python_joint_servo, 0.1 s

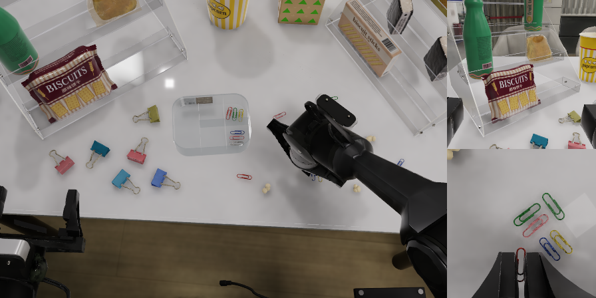R joints 33 105 -64 -16 45 88, 306 -133 38, 17 -11 -98, -64 -76 -2, 4. L joints -3 3 0 -1 7 0, 180 289 178, 100 -1 -3, -1 -100 -6, 90. Camera 7 6 850, 36 1 -93, 4 -100 0
right.servo_j([0.573, 1.833, -1.115, -0.275, 0.790, 1.537])
right.gripper.move(0.004)
left.servo_j([-0.052, 0.048, 0.001, -0.017, 0.123, 0.005])
left.gripper.move(0.090)

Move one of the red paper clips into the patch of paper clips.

right.servo_j([0.558, 1.767, -1.015, -0.278, 0.728, 1.362])
right.gripper.move(0.001)
